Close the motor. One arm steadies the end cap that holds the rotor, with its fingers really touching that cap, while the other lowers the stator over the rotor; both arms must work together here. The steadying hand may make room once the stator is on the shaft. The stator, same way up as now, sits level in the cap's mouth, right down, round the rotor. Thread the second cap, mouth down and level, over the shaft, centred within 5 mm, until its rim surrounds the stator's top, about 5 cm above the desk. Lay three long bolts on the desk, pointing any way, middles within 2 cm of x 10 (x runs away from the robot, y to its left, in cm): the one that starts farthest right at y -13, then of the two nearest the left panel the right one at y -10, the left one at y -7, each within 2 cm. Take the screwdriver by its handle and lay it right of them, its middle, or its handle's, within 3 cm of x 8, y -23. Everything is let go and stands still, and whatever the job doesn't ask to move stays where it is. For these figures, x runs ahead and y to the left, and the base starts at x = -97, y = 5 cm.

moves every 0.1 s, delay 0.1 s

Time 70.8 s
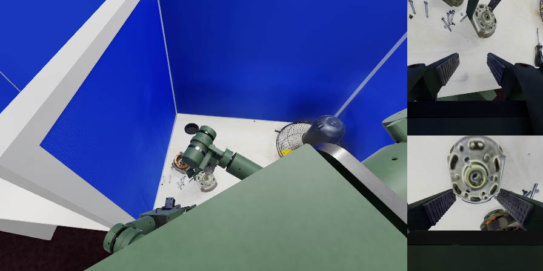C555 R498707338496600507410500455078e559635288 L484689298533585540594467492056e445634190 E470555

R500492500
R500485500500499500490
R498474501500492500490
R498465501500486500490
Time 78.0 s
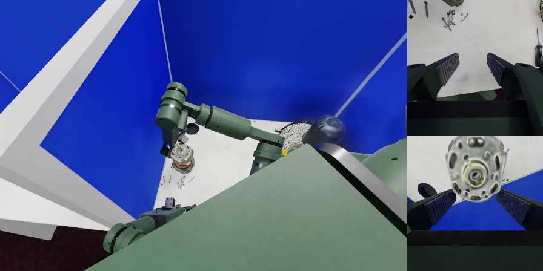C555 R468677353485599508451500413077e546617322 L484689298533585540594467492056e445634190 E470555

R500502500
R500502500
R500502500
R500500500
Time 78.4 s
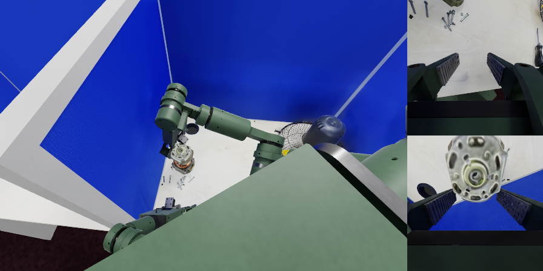C555 R468678353485598509451500413077e546618321 L484689298533585540594467492056e445634190 E470555

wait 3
R500497501501500502490
R501494501503499505490
R501497501502500503490
hold
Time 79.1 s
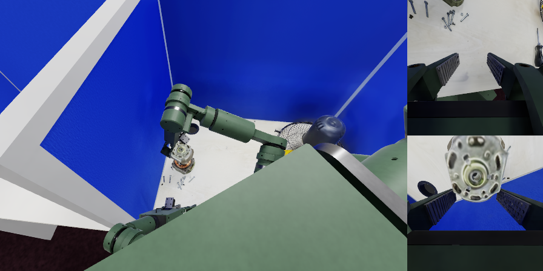C555 R468677353481598511451500413077e548619321 L484689298533585540594467492056e445634190 E470555

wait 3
R500500500
R500501499
R500502499
R501502500
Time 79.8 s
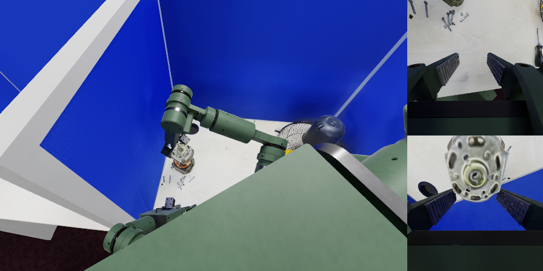C555 R468677353481598511451500413077e549620321 L484689298533585540594467492056e445634190 E470555

R501502500
R500502500
R500502500
hold
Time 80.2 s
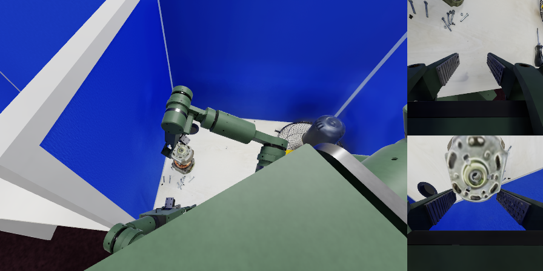C555 R468678353481598511451500413077e549620321 L484689298533585540594467492056e445634190 E470555

R500502500
R500503500
R501502500
R501502500
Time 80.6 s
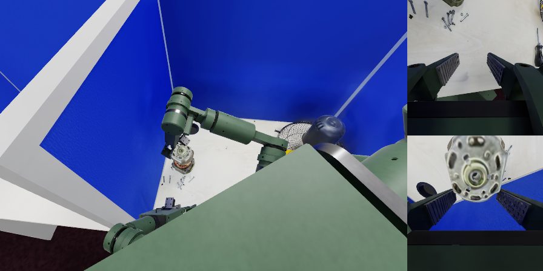C555 R468678353481598511451500413077e549620320 L484689298533585540594467492056e445634190 E470555

R500502500
R500502500
R500503500
R500503500
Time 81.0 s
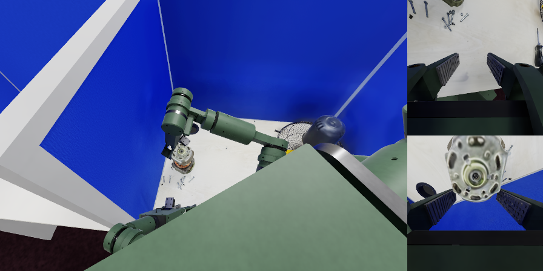C555 R468679353481598511451500413077e549621320 L484689298533585540594467492056e445634190 E470555

R501502500
R501502500
R500503500
hold
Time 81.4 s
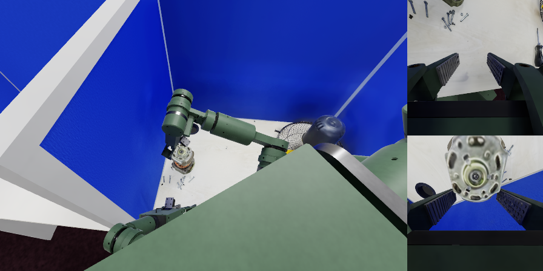C555 R468680353481598511451500413077e550621320 L484689298533585540594467492056e445634190 E470555

hold
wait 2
R500506500
R500512500
R501513500
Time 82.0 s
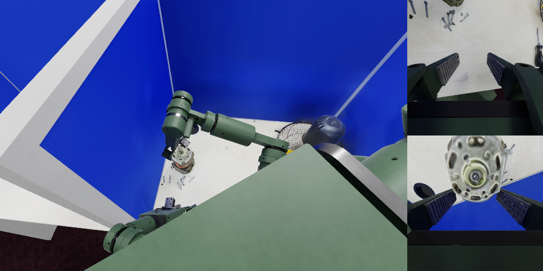C555 R468683353481598511451500413077e550621319 L484689298533585540594467492056e445634190 E470555

R501513500
R501513500
R501513500
R500513500
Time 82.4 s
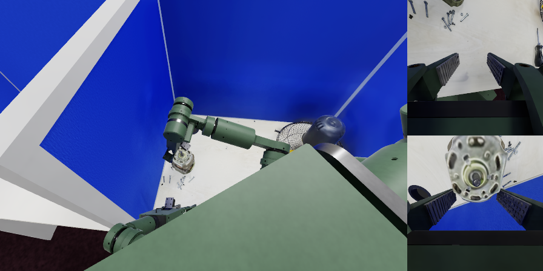C555 R468689353481598511451500413077e551623318 L484689298533585540594467492056e445634190 E470555

R500514500
R501513500
R501508500
R500504500
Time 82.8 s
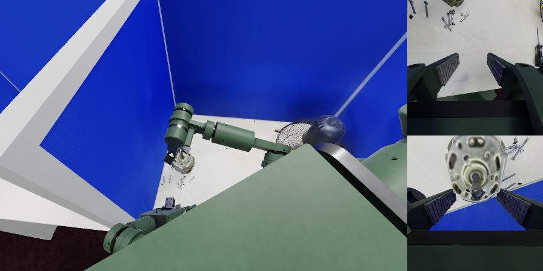C555 R468693353481598511451500413077e552624317 L484689298533585540594467492056e445634190 E470555

R500503500
R500503500
R500501500500500500514
R501500499500500500508
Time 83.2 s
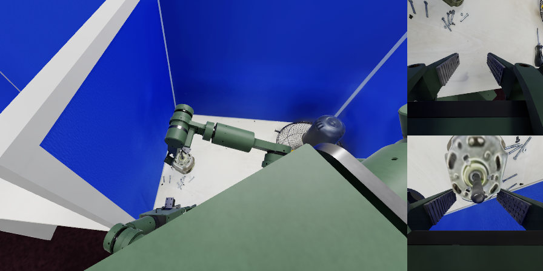C555 R468694353481598511451500413078e552624317 L484689298533585540594467492056e445634190 E470555

R500500499500500500507
hold
hold
hold
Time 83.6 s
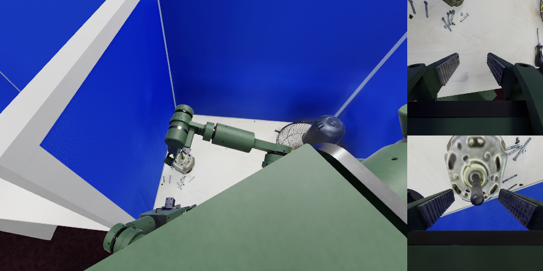C555 R468695353481598511451500413082e552624317 L484689298533585540594467492056e445634190 E470555

hold
R500492500
R500485500
R500474495
R501466489
R504468478500503501500
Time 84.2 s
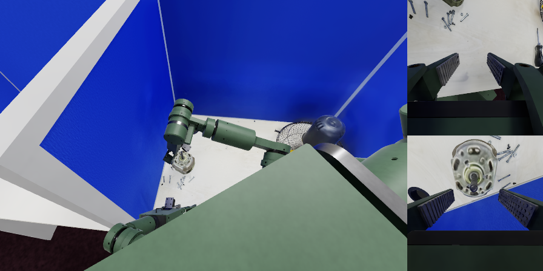C555 R469684351482598511451501413082e551624317 L484689298533585540594467492056e445634190 E470555

R508472469500507501500
R514475467500508500462
R519476468500508500462
R518481475500507500470
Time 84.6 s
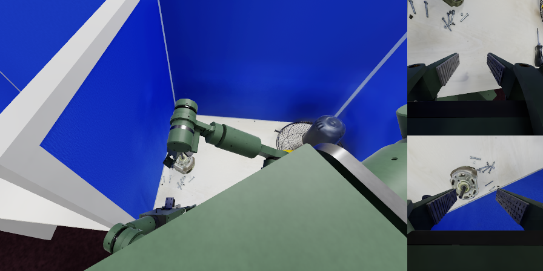C555 R475673338483598513441501420056e551626312 L484689298533585540594467492056e445634190 E470555

R515486481500505500490
R507493490500503500507
R501498497
hold
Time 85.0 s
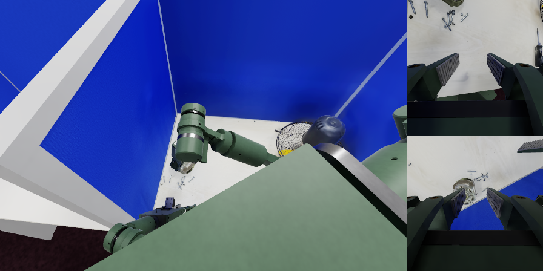C555 R479669333484598514437501423043e551627308 L484689298533585540594467492056e445634190 E470555

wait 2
R496500499500499501500e501499503
R487502497501496502500e502496511
R478506494502494502500e502491522
R475513491501493501500e502485531
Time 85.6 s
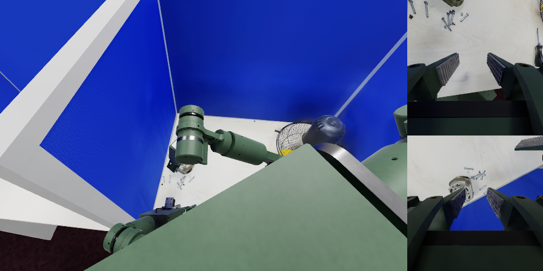C555 R473670331480597514441500419043e552625314 L484689298533585540594467492056e445634190 E470555

R481522489500493499500e503481537
R491531490498496497500e504477539
R505540494496500494500e505473540
R519546501495504492500e507471538
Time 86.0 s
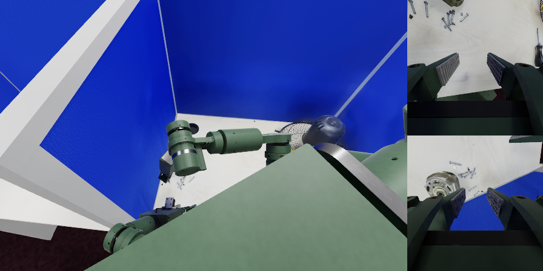C555 R468684325483598508445498416043e554616328 L484689298533585540594467492056e445634190 E470555

R529546509495509491500e508472534
R535541515495512491500e508473529
R534533519496513492500e508476524
R528523519497512494500e506482517
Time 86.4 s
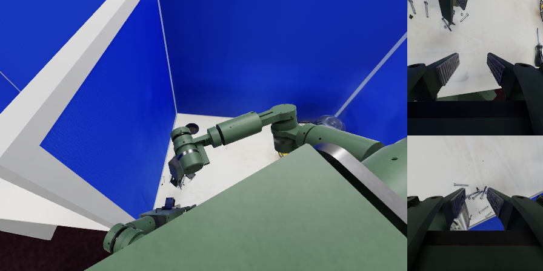C555 R481701329497600502432499426043e556606341 L484689298533585540594467492056e445634190 E470555

R517512513498508497500e505489510
R506504506e502496504
hold
hold
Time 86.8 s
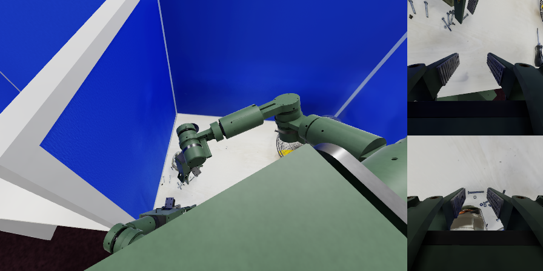C555 R486705332499600500427500431043e558602344 L484689298533585540594467492056e445634190 E470555

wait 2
R500501500
R501502500
R501502500
R501503500e503512492
R501503500e504515491
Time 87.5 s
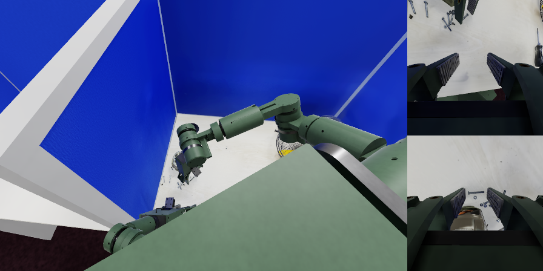C555 R486705333499600501427500431043e558603344 L484689298533585540594467492056e445634190 E470555

R500503497
R500502499
R501502500
hold
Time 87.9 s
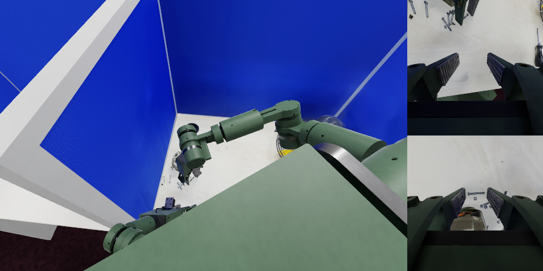C555 R486706332499600500427500431043e559607341 L484689298533585540594467492056e445634190 E470555

R500502500e501509493
Re501510492
R500502498
hold
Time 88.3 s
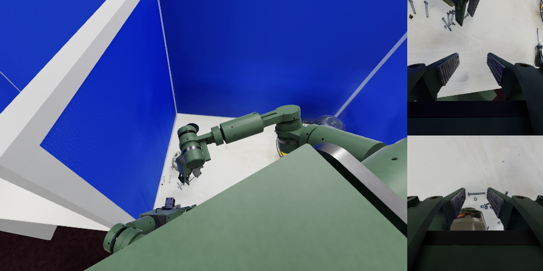C555 R486707332499600500427500431043e560609340 L484689298533585540594467492056e445634190 E470555

R500501500
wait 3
R500499500
R500498500
hold
R500498500
R500498500
R500499500500500500478
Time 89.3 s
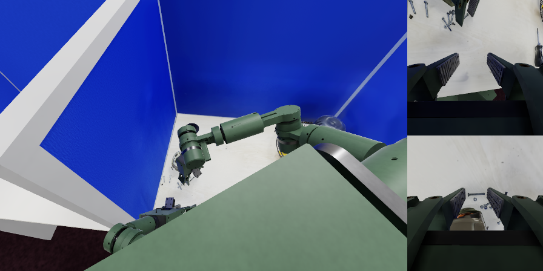C555 R486706332499600500427500431044e560609340 L484689298533585540594467492056e445634190 E470555

R500499500500500500478
R500499500500500500485
R500500500500500500489
R500500500500500500489
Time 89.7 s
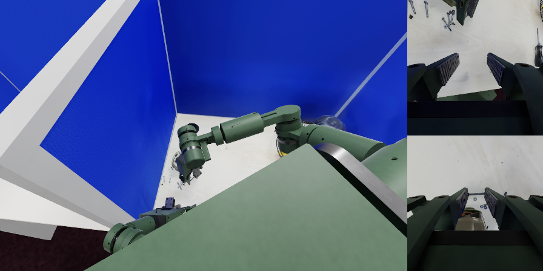C555 R486706332499600500427500431034e560608341 L484689298533585540594467492056e445634190 E470555

R500500500500500500489
R501491500
R502481499
R514473496500495500490
R527467492500489500490e526501509
R535467490500487500490e533503508
